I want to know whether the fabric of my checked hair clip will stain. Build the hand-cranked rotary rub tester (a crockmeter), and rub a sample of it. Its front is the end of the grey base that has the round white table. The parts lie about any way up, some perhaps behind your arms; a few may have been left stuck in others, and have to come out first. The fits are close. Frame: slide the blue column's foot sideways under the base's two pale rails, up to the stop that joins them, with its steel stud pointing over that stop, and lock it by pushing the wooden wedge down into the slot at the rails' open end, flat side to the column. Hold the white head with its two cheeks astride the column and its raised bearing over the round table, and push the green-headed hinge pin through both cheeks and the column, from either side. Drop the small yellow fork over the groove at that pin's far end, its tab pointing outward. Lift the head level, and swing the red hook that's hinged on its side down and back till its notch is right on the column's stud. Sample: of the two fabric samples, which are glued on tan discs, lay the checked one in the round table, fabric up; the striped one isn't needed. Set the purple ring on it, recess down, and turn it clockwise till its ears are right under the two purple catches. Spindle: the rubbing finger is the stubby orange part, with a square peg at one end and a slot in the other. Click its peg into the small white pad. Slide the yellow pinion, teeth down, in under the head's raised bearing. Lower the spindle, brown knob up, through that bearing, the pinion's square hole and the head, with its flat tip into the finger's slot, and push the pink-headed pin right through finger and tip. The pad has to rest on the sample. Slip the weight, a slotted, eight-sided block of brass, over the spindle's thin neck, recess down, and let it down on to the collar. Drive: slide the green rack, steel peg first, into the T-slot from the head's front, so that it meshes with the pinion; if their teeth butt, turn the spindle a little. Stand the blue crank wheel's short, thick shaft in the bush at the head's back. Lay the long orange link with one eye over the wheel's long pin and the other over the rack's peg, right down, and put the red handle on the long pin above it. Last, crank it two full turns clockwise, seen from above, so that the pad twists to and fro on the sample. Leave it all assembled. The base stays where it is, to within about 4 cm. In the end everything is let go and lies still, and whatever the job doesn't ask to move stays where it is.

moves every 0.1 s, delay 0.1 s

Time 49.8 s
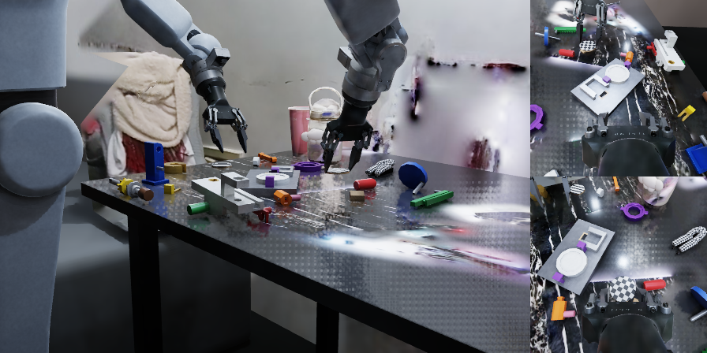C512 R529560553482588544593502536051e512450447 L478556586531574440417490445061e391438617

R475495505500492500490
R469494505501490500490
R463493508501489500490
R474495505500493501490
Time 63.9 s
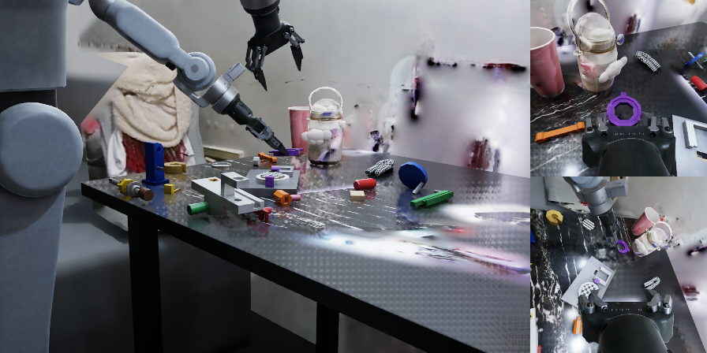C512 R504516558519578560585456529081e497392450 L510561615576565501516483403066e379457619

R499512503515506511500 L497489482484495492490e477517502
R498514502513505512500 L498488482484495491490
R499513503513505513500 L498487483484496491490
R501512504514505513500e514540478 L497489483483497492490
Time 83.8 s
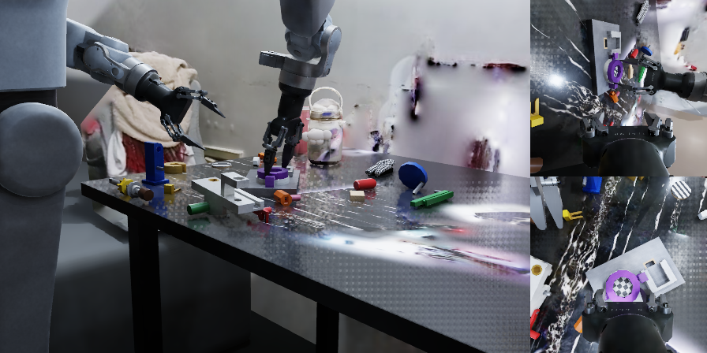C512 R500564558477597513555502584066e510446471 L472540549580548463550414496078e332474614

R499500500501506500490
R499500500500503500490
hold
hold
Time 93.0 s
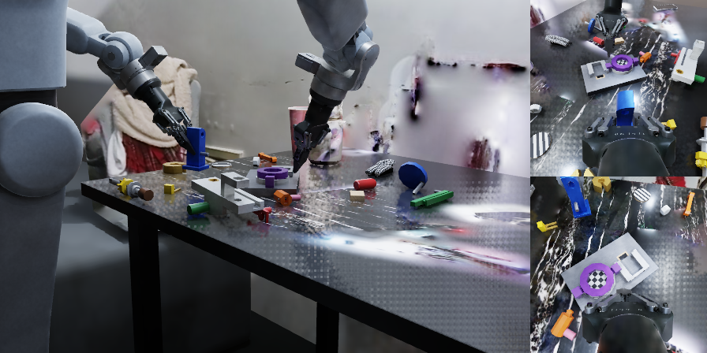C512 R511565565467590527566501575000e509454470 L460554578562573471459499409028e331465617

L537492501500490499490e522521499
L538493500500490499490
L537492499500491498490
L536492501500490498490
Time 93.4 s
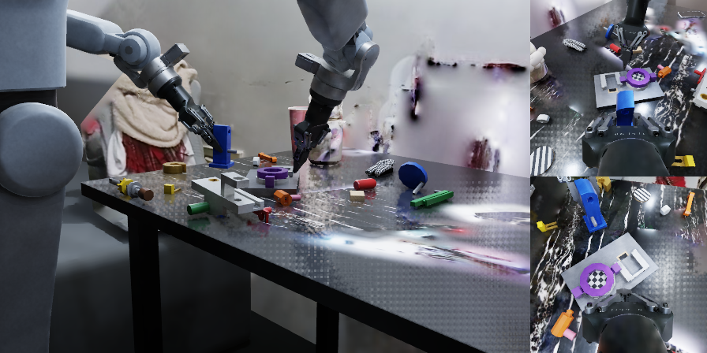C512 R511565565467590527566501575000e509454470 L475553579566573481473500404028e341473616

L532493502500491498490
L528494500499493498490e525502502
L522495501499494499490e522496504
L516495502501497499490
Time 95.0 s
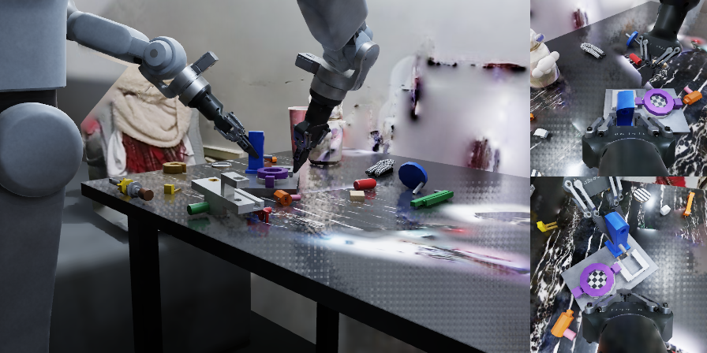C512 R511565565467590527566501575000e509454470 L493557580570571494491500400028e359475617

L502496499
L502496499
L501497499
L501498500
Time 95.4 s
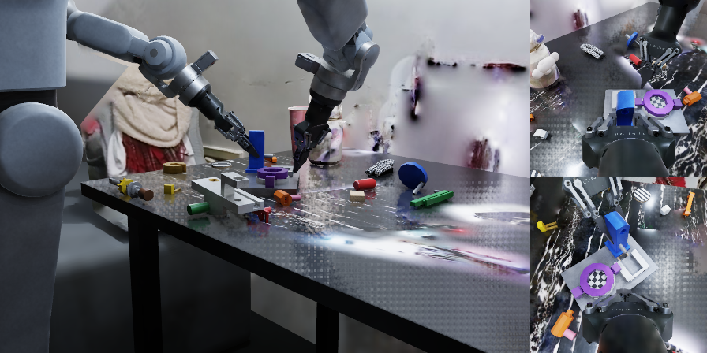C512 R511565565467590527566501575000e509454470 L493556579570571493491500400028e359475617

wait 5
R500504500
R500507500
R500509500
R500509500
R500507500
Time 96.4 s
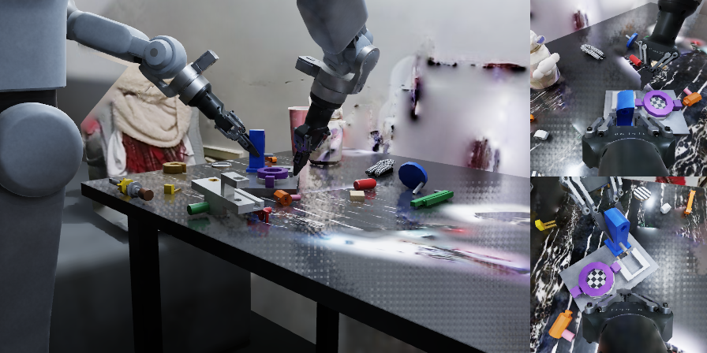C512 R511567566467590527566501575000e509455471 L493556580570571493491500400028e359475617

R500507500
R500508500
R499507499
R499505498
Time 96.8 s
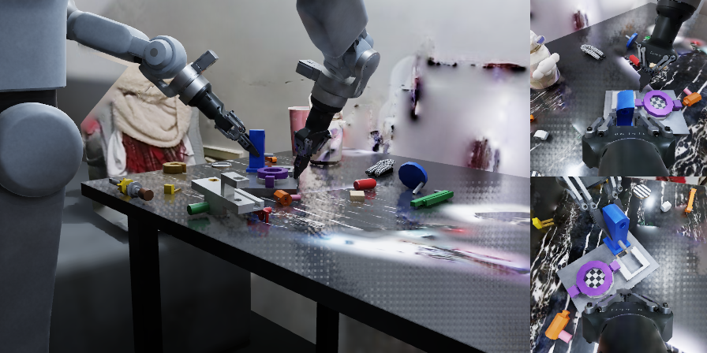C512 R511568566467590528566501575000e508456471 L493556580570571493491500400028e359475617

R499505498
R499505498
R499505498
R499505498
R499505498
R499505498
R499505498
R499505498 L500502499
R499505498 L500503499
R499505498 L500505499499500500490
R499505498 L500507499
R499505498 L499507500e504494502
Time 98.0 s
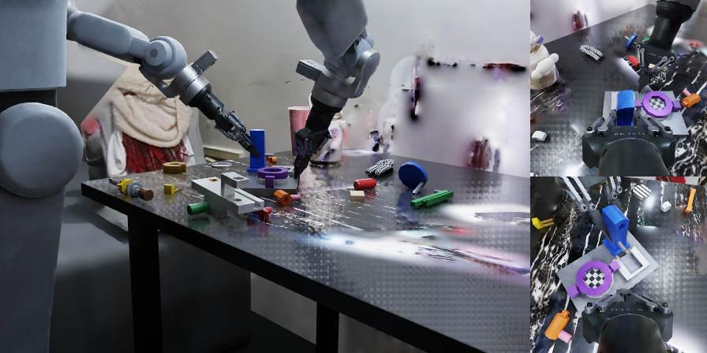C512 R511568566467590528566501575000e508456472 L494556579571570493491499400028e360475617

R499505498 L499507499e505493503
R499505498 L499505500
R499505498 L499504500
R499505498 L499503501
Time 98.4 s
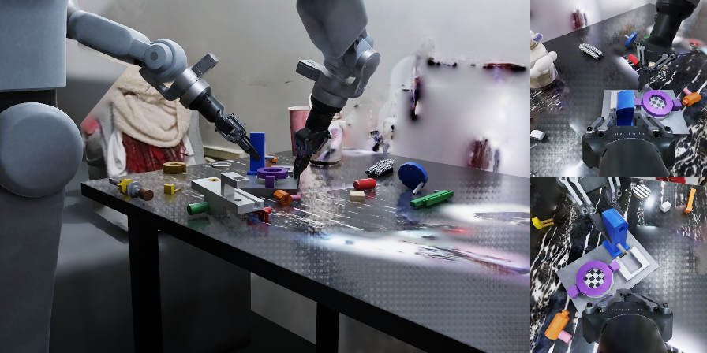C512 R511568566467590528566501575000e508456472 L494557579571570492490499400028e361473618

R499505498 L499503501
R499505498 L499502501
R499505498 L499502500
R499505498 L499502500
R499505498 L499502500
R499505498 L499502500
R499505498 L499502500
R499505498 L499502500
R499505498 L499502500
R499505498 L499502500
R499505498 L499502500
R499505498 L500500500
R499505498
R499505498
R499505498
R499505498 L501500500
R499505498 L503500499
R499505498 L505500499500501499490
R499505498 L507500499
R499505498 L508500500
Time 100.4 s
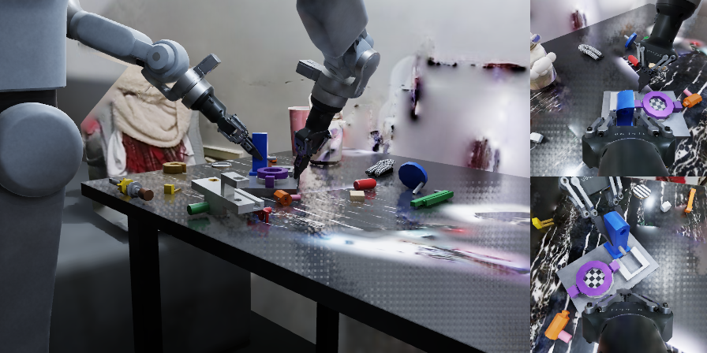C512 R511568566467590528566501575000e508456472 L496558579571570492490499401028e363473618

R499505498 L508500499e510495501
R499505498 L506500499e509493502
R499505498 L506500499
R499505498 L506500499
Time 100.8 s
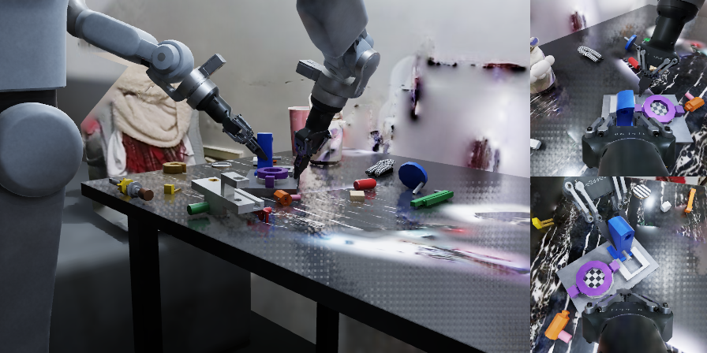C512 R511568566467590528566501575000e508456472 L498558578571570492490499401028e366472618

R499505498 L506500499
R499505498 L506500499
R499505498 L507500499
R499505498 L506500500
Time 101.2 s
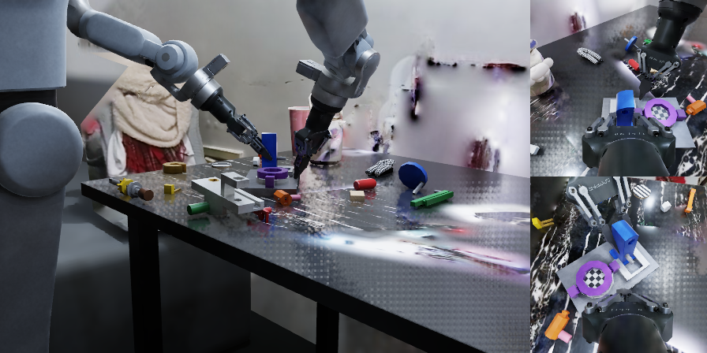C512 R511568566467590528566501575000e508456472 L501558578571570492490499401028e368472617

R499505498 L506500500e509494501
R499505498 L507500499e510494501
R499505498 L506500499
R499505498 L506500499
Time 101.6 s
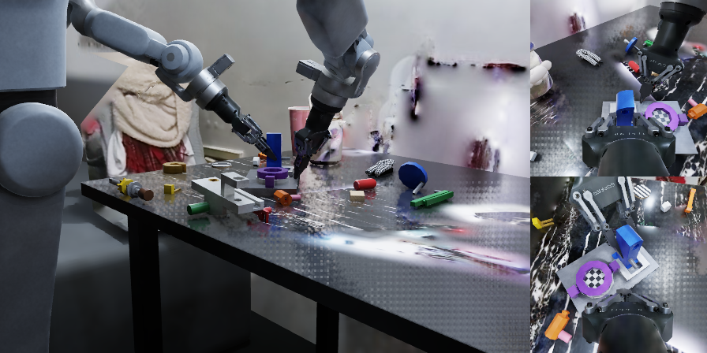C512 R511568566467590528566501575000e508456472 L503558578571570492490499401028e372471617

R499505498 L506500499
R499505498 L506500499
R499505498 L506500499
R499505498 L507500499
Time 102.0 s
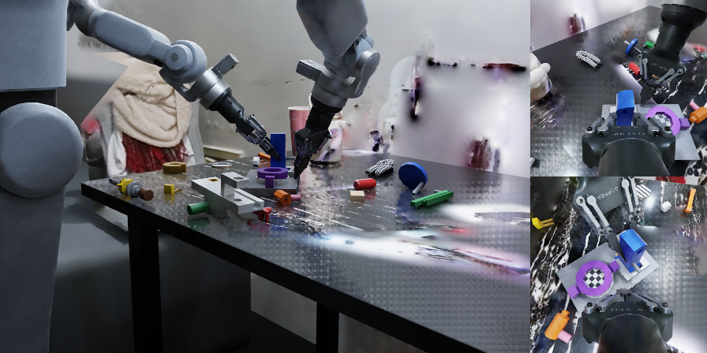C512 R511568566467590528566501575000e508456472 L506558577571570492490499401028e374471617

R499505498 L506500500e508495500
R499505498 L503500500e506495501
R498505498 L500500500
R498505498
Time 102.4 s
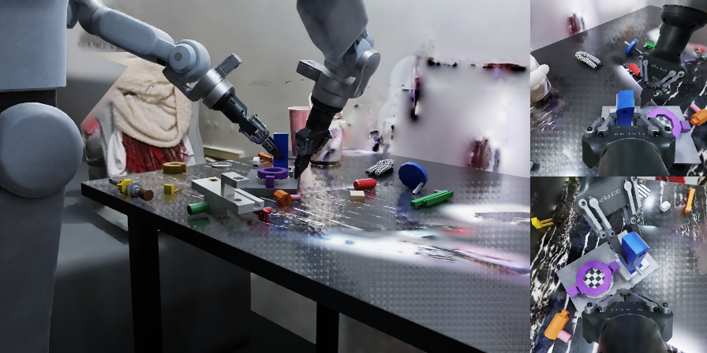C512 R511568566467590528566501575000e508456472 L507558577571570492490499401028e375470617

R498505498
R498505498
R498505497 L500500500500500500516
R498505497 L500500500500500500516
R498505498 L500500500500500500514
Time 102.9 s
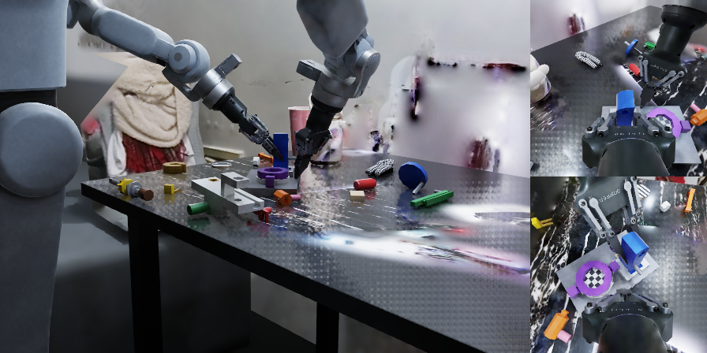C512 R511568566467590528566501575000e508456472 L507558578571570492490499401034e375470617

R498505498 L500500500500500500505
R498505497
R498505497
R498505497
R499490497 L488488501
R500475496 L476476502
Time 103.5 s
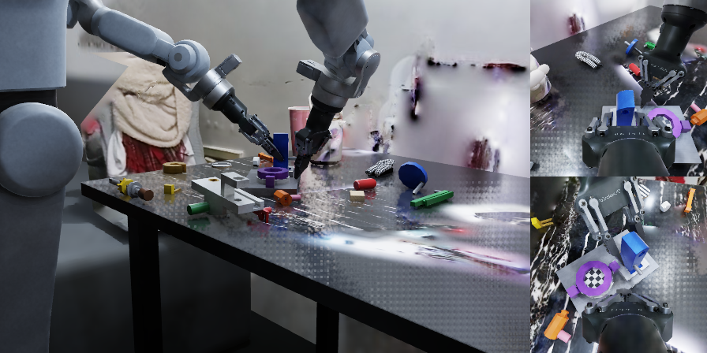C512 R511568566467590528566501575000e509455470 L506557578571570492490499401043e374469617

R508465492503504500500 L471471501497500499500
R514465488506507500500 L471473498494501499500
R515484481508511500540 L471487500488500500500
R513498483511514501540 L474497501483500500500
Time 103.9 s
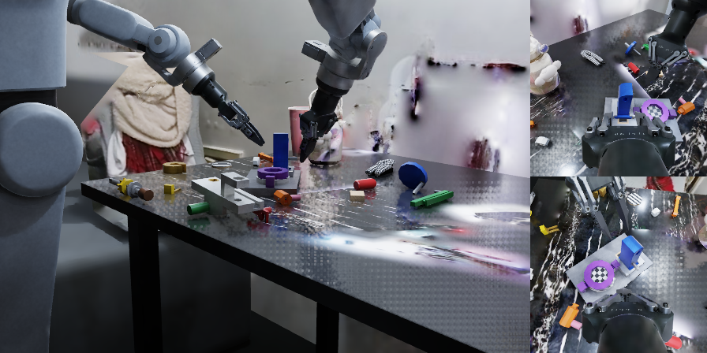C512 R515557562470589535572497570004e511450460 L494549579570570488490493401043e361464621

R510507479511514503540 L474505504482499501500
R510507478511513503525 L474506509483498501500
R511505480512514503512 L475505508483499501500
R511506480512514503505e490517455 L474507509482499503500
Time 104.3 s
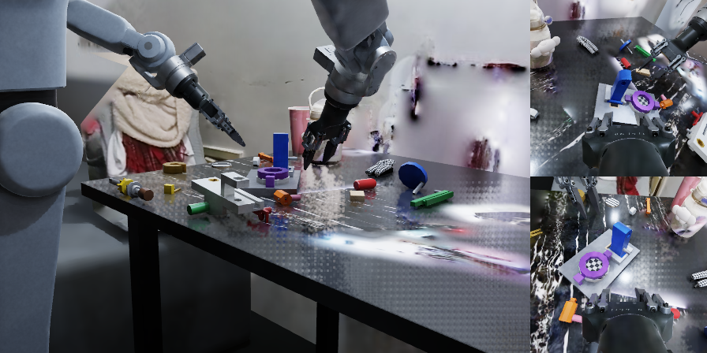C512 R522559553479579557586488550050e510454438 L481550580569565468491463407043e349462621

R511507480512513504500e488518459 L475506509482499504500
R512507480513513504500 L474507510483499504500
R514507479513513505500 L473508510484499505500
R513508478512513505500 L472510510484500506500
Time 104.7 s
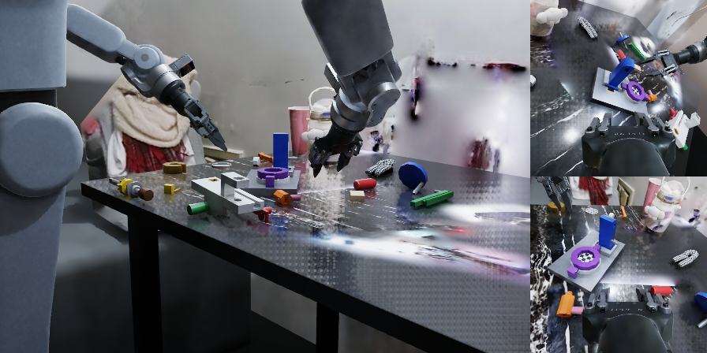C512 R527562546487566574594486530051e505461423 L470552582565558451494440420043e344462620

R515508479513513505500 L473508509483500506500
R515508479513512506500 L473509510483500506500
R516510478513511506500 L484507508491500504500
R516508479512511505500 L496505506
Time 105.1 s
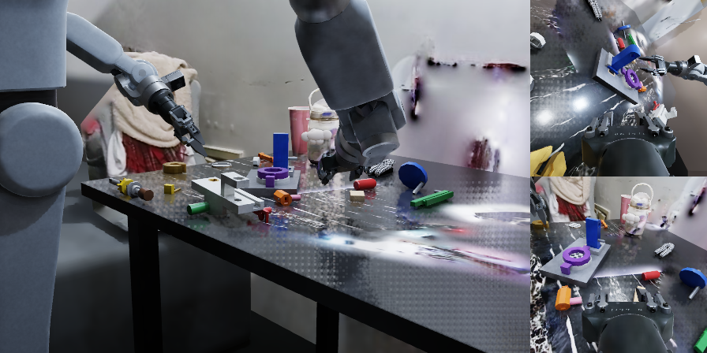C512 R533563539496548587599489511051e501466416 L461555585561552439499424435043e343463620

R511507485507507503500
R509505488506505503500
R510501491508505503500
R508506489506505503500 Le504492503
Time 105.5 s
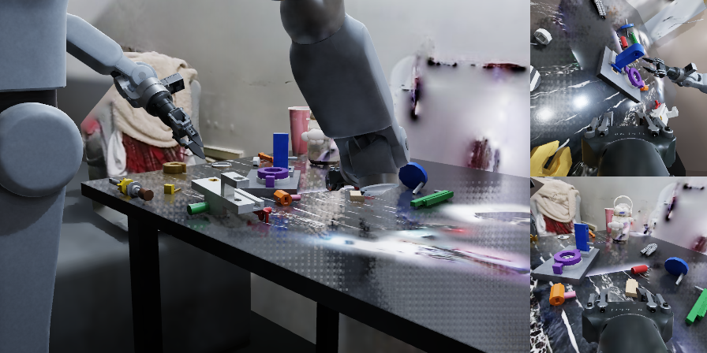C512 R537565533502538592600494500051e498470414 L461555584560551439499424435043e343463620

R507505492505504502500 Le504492503
R504502496504502501500e493512496
R504502499503502501500e493514498
R507503501505504502500
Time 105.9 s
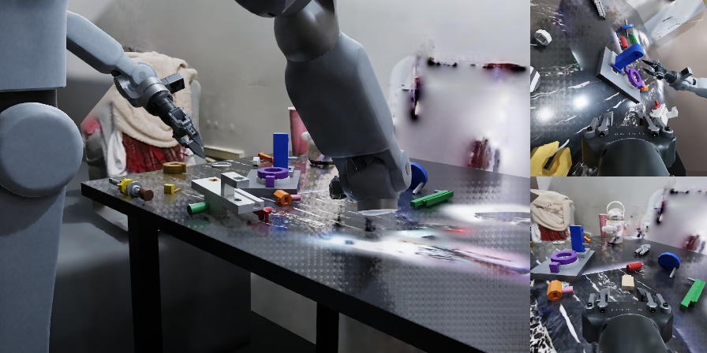C512 R539567531505533594600496496051e496475414 L461555584560551439499424435043e344461621

R507503502506504502500
R506505501505503502500
R506504501504502502500 Le503494502
R504502501 Le503494502
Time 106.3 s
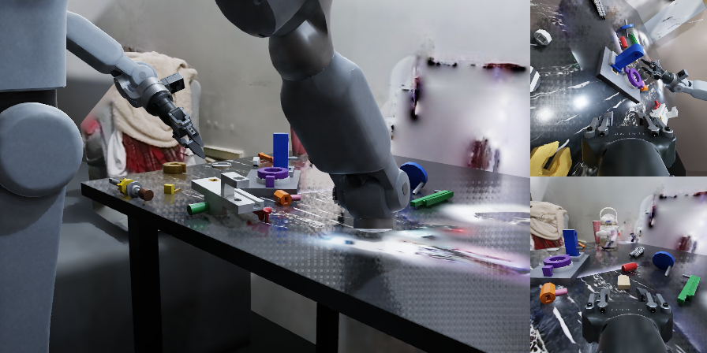C512 R540568531508526596600500492051e495479415 L461555584561551439498424435043e344461621

R503500500e495506498
R502498500e496504496
hold
hold
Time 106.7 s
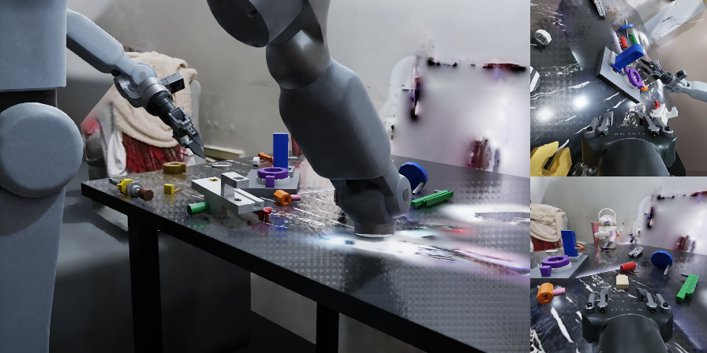C512 R541569531508526596600500491051e494482416 L461555584561551439498424435043e345460621

hold
R502502508
R502505514
R501504515501500499500
R503502512
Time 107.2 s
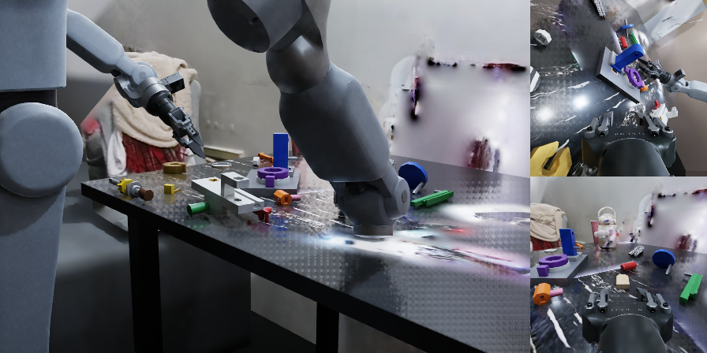C512 R541570534508525596600500491051e494483418 L461555584561551439498424435043e345460621

R503501509e495509503
R502500509e494509501
R502500508
R501501505
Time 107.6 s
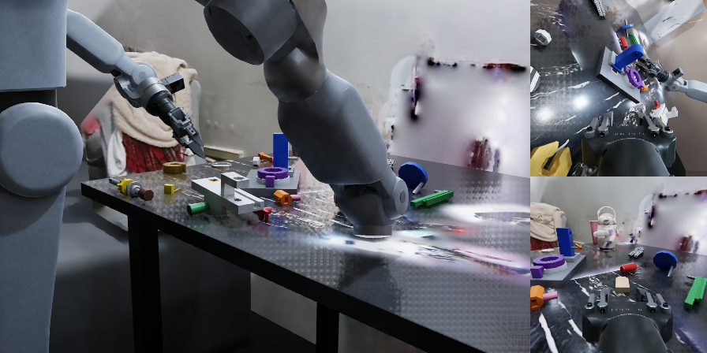C512 R542571538509525596600499491051e493486420 L461555584561551439498424435043e345460621

R501501505
R501502507
R501501507
R501499504500500500460e496505499
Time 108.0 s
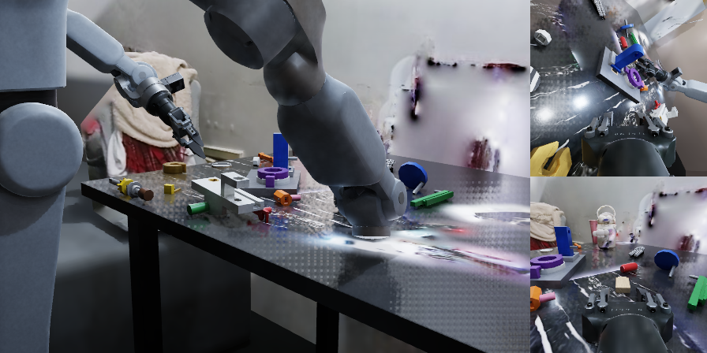C512 R542571541509525596600500491051e492488421 L461555584561551439498424435043e345460621

R501499501499500500460e496504497
R501499500500501500460
R500499500500500500473
R500500500500500500473
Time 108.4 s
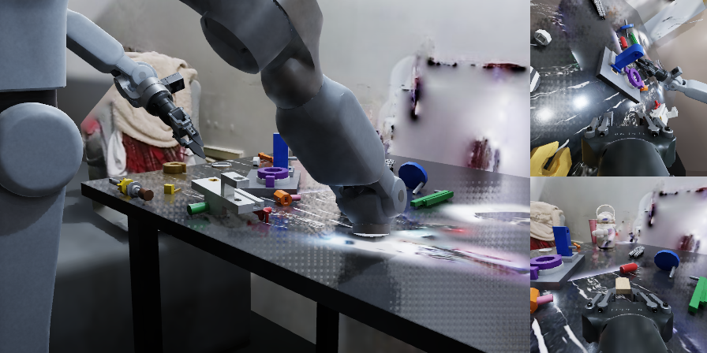C512 R542571541509526596600500491028e492488420 L461555584561551439498424435043e345460621

R500500500500500500473
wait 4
R497484500500500499490
R494468500499500497490
R481464499494498492490
R467467499490497488490
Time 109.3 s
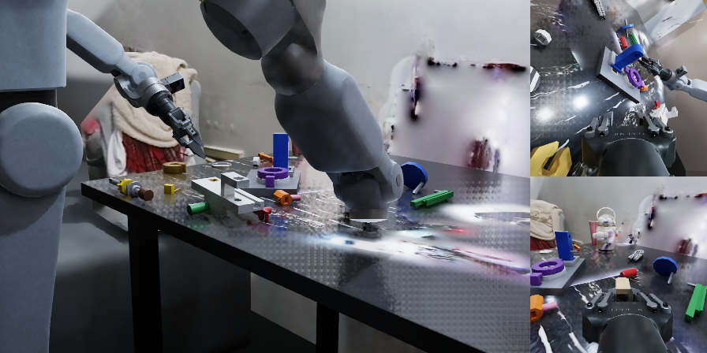C512 R541564539512530595599493490028e492481413 L461555584561551439498424435043e345460621

R461471502489496487490
R462474505489496487490
R465477507489495487490
R467478507488494488490
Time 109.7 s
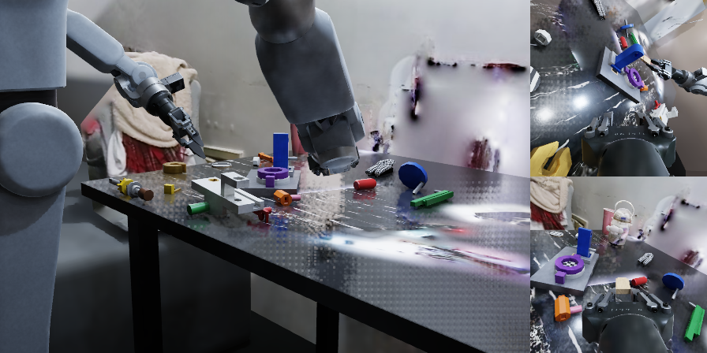C512 R529557539515544589597474497028e492471404 L461555584561551439498424435043e345460621

R471479507488495488490e498489491
R472479509489494488490e499493495
R472482510488493489490
R475483510488493488490
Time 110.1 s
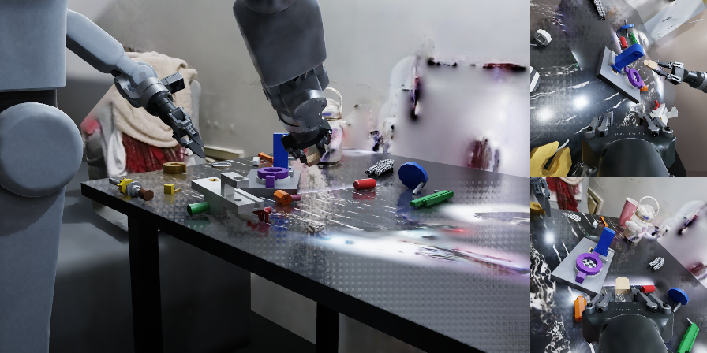C512 R517551540518560578589457513028e493466402 L461555584561551439498424435043e345460621

R476483512488493489490
R474486513487492490490
R477485515488491490490
R479487515488491490490
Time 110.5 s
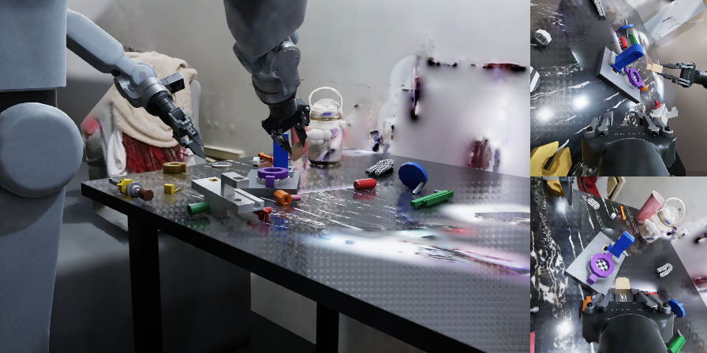C512 R510547543521570568581448529028e496464407 L461555584561551439498424435043e345460621

R481489515487491491490
R481489516487490491490
R486490516486490490490e540390591
R493492511482489488490e525386601
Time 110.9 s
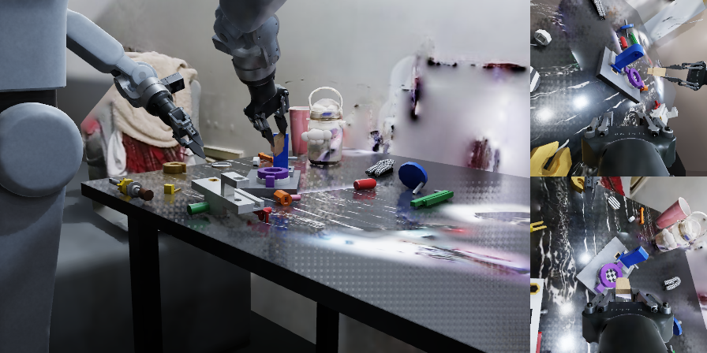C512 R500545549520579558572448546028e506453424 L461555584561551439498424435043e345460621

R501492511481488486490e506400599
R504490515484487487490
R496496516485488492490
R496497519485489493490e476458567
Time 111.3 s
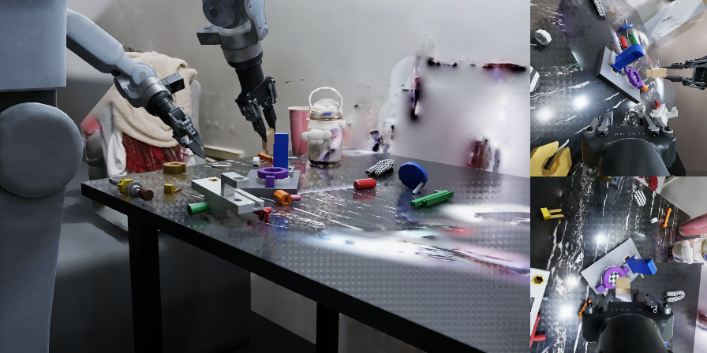C512 R496543554523589538553455572028e507418462 L461555584561551439498424435043e345460621

R497497521486489493490e469460568
R499497522486489493490
R501499522485489495490
R501500525486488495490
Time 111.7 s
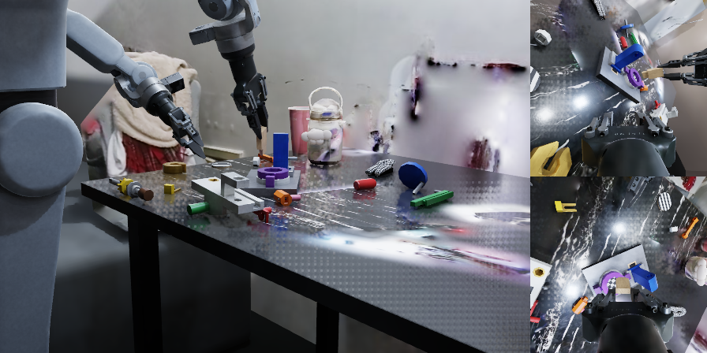C512 R494543560524594524539468586028e498408484 L461555584561551439498424435043e345460621

R504500527486488495490
R503502527486489497490
R507503529487490498490e504538519
R504507526489492500490
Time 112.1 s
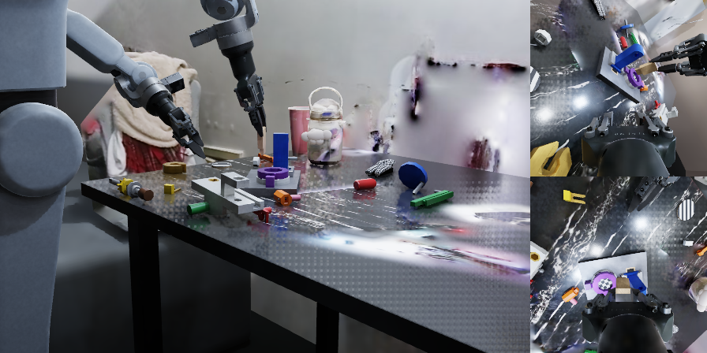C512 R495544570527596505519490598028e489411501 L461555584561551439498424435043e345460621

R501507522493495501490
R502508515496497501490
R501511509498498501490
R502510505
